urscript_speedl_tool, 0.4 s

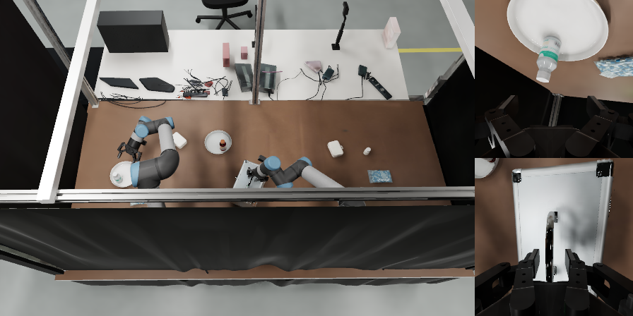R 92 1839 791, -32 94 12, 88 34 -34, 34. L -690 1899 929, -49 53 -69, 87 21 -45, 85. Camera 2055, 0 89 45, 100 0 0

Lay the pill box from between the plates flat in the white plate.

speedl(in_tool([-0.001, -0.031, -0.079, -0.01, 0.00, 0.00]), a=5) # right
rq_move(33) # right
speedl(in_tool([0.000, 0.000, 0.000, 0.00, 0.00, 0.00]), a=5) # left
rq_move(1) # left
